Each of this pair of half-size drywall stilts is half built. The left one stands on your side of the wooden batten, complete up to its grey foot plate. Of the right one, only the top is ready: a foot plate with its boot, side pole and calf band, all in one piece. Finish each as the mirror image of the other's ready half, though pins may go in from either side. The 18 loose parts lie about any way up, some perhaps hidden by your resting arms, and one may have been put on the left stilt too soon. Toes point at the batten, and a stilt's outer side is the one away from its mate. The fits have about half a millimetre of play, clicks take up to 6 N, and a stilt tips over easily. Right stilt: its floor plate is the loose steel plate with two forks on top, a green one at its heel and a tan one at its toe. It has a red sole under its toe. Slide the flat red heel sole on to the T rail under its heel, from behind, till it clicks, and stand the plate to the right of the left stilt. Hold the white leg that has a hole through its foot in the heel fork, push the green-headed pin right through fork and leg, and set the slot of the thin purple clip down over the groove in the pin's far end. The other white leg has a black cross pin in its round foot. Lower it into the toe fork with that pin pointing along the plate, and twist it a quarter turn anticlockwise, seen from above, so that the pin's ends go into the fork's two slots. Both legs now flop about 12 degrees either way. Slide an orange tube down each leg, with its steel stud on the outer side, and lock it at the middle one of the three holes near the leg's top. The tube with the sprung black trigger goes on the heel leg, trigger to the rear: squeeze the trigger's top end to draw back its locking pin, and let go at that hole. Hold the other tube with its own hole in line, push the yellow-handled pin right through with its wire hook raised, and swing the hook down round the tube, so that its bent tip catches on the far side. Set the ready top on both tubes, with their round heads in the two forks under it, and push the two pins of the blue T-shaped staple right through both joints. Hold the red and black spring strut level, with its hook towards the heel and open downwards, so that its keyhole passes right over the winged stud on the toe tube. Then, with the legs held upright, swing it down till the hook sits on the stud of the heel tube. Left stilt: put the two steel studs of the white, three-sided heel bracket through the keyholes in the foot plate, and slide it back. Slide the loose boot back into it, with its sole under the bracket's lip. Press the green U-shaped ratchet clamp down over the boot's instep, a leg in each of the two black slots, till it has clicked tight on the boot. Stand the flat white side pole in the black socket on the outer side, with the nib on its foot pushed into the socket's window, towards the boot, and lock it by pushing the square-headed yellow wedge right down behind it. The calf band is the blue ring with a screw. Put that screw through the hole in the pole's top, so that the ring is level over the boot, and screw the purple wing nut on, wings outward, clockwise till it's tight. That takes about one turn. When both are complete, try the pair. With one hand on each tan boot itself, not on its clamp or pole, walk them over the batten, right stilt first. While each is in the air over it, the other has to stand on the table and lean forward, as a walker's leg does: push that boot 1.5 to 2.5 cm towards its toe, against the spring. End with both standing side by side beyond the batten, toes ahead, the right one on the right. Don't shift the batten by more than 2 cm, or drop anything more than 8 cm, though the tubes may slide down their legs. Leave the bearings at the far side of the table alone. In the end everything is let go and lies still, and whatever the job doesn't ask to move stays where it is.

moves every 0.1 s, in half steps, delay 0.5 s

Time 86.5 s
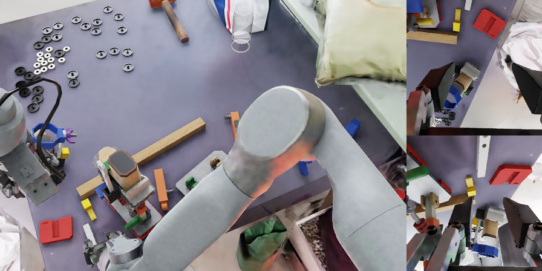C557 R439735332455574549415481451035e532621331 L418694343487598514426500433064e404595248

R491510535
R493508537
R491506529e522534502
R495506521e527540501
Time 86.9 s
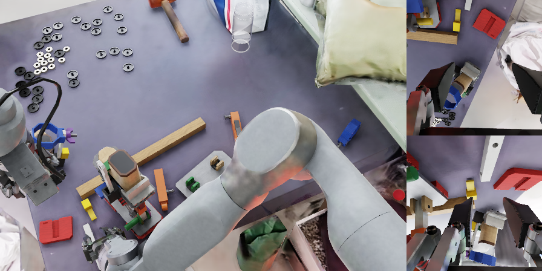C557 R434743339453571552417485446035e532632331 L418694343487598514426500433064e404595248

R498506516
R494502515
R492502515
R494502515e517530498
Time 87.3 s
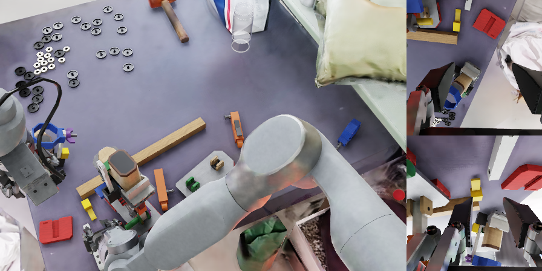C557 R433745345453571553417485446035e536638331 L418694343487598514426500433064e404595248

R495502513e521536497
R498504508
R497500503
hold
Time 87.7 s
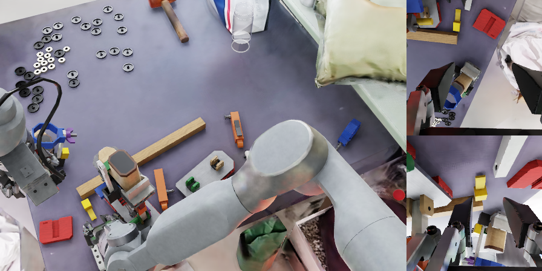C557 R432747349453571553417485446035e539643331 L418694343487598514426500433064e404595248

hold
hold
hold
hold
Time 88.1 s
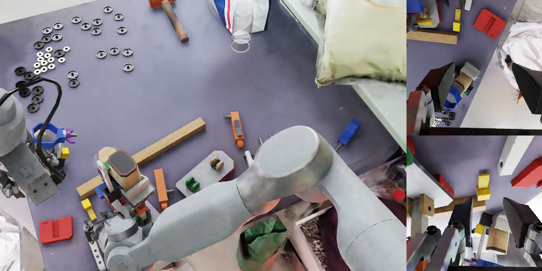C557 R432748351453571553417485447035e541647331 L418694343487598514426500433064e404595248

hold
R494518507502500500500
R490534514503500503500
R493530511
R495524513e505536487
R488520514e506540485
R493522513500502500500
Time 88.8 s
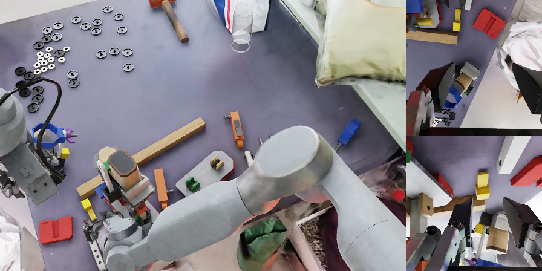C557 R431748351453571553417484447035e541648330 L418694343487598514426500433064e404595248

R495514511
R490508506
R490508506e505524489
R492510508e505528487
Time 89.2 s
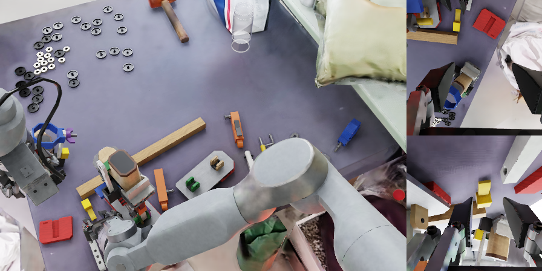C557 R429753353452570553417484446035e540653328 L418694343487598514426500433064e404595248

R494512507
R493510511
R493504504501500502466
R500504500500500500466
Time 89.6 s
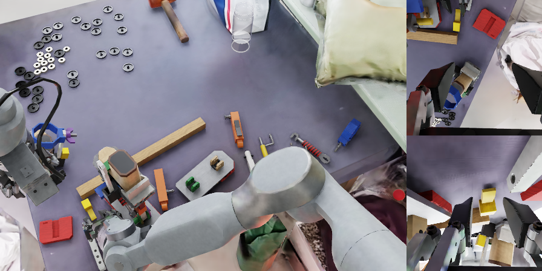C557 R428756355452569554417485446035e540657326 L418694343487598514426500433064e404595248

R500502498500498500477
R500500498500498500487
R500500500500500500487
R500500500500500498487
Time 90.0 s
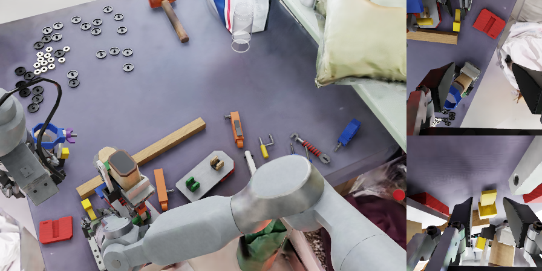C557 R426758357452569554417484447029e540660324 L418694343487598514426500433064e404595248

hold
hold
hold
hold
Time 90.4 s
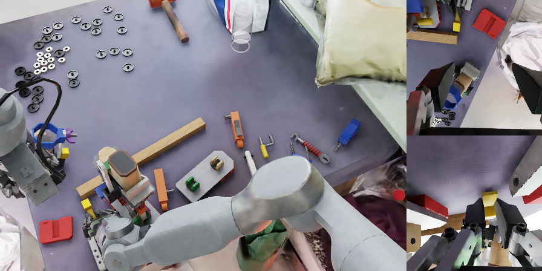C557 R426758357452569554417484446015e540661324 L418694343487598514426500433064e404595248

R500470498
R500440498
R494450500
R494478500e509500504
Re509510498
hold
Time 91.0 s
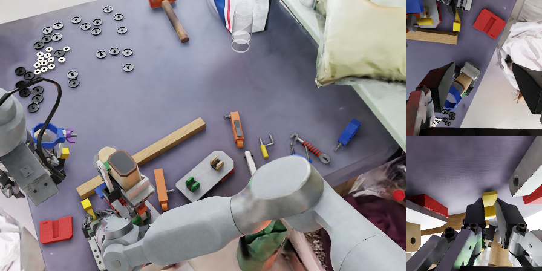C557 R427758357452569554417485446015e540660324 L418694343487598514426500433064e404595248

hold
hold
hold
hold
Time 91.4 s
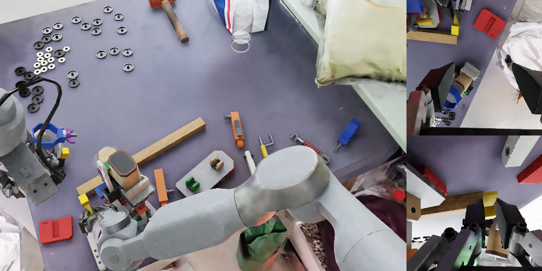C557 R426751357452569554417485446015e542657327 L418694343487598514426500433064e404595248

hold
R505490470 L524492486499500496471
R510482443 L547482469498500493470
R505478423 L561476462498500491479
R500486451e512516495 L539486477499502496495
R516482463501498502490e527518501 L537488476497502495500
R538478458503500503490 L549482469496500493500
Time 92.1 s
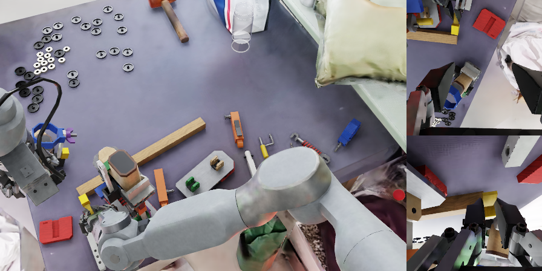C557 R427750357453569554417485447015e542658326 L418694343488598514426500433060e403595248

R538472440 L563476464498500491500
R546472448504494501490 L566482469499500489500
R555466469507492504490e556500514 L569486472495500488500
R562468476509494504490e563500514 L570488476495500488500
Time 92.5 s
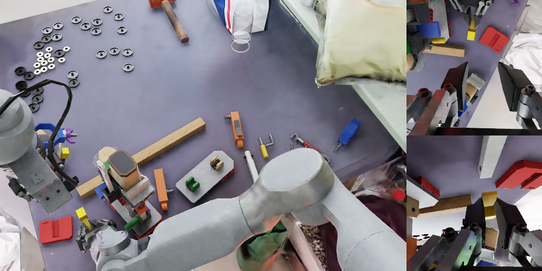C557 R429747346452569555417485446015e544659327 L427691337492599513426503433035e403592245

R536484478 L542492488498502493500
R535482478504496501490 L545498495496502491500
R553474487508496502490 L562502501495500486500e515492522
R568472484508494502490 L573502504494500484500e519496530
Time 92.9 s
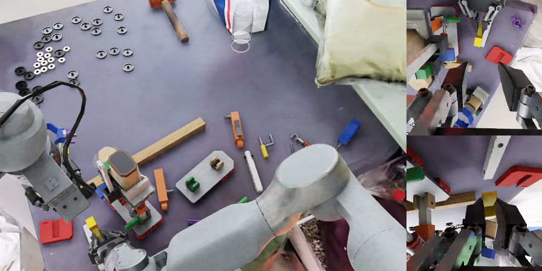C557 R438741338450566556418486444015e551659329 L439687331500599510427507432035e403590243

R539484485504494501490e540496506 L539502502496500491500
R539482485504496501490e538496504 L540502506496500491500
R553474487507496504490 L560504507493498486500
R567470482507496504490 L574504509492500483500
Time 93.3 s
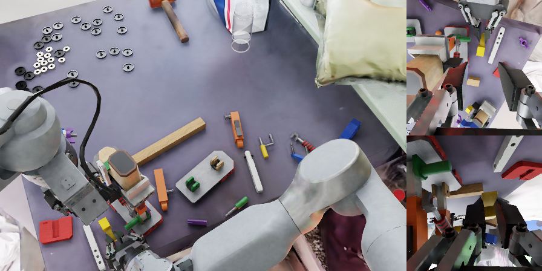C557 R447736335448562559420487442015e561659331 L451686328507599507427510432035e404590245

R541484486 L542502506497500489500
R539482485504496501490 L537508518496500491500
R552472489510494502490 L551514525493500486500
R568472484510494502490 L564520531492500483500
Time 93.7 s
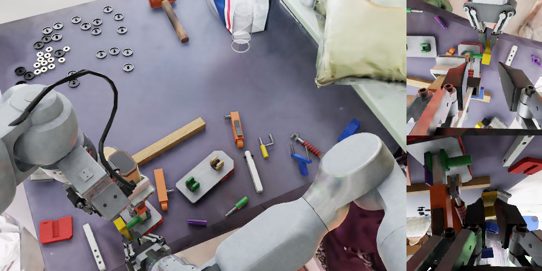C557 R457731334445558560421489439015e570657333 L462686329516599503428514431035e406590249

R540486488e545498495 L533510523496498491500
R540484489504496501490e550500490 L529512530498498493500
R552472490508496502490 L541518541496500491500
R567472486508496502490 L554528547495502488500
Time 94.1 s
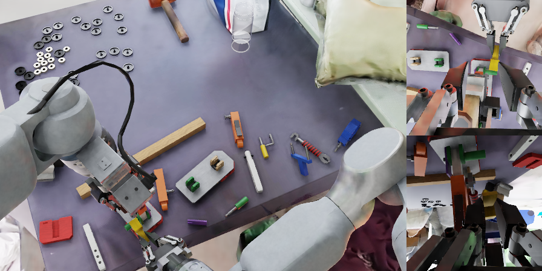C557 R467726332442554562423490437015e579654334 L473688331525597499430517431035e409592255

R541486486 L527516532496498493500
R539486502508494502490e558494482 L524514535498498493500
R547474516517492506490e583486474 L536520544496500491500
R567478521517494504490 L549530550495500488500
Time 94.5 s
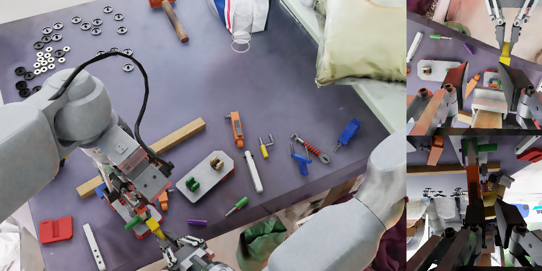C557 R477721330440549563425493434015e590652333 L482691336532595495431520430035e413596263

R553482528519490505490 L525518533498498493500e520542528
R542486539521490505490 L502504515e500524506
R532490543519492505490e556478473 L499496506
R520498526510496502490e536492478
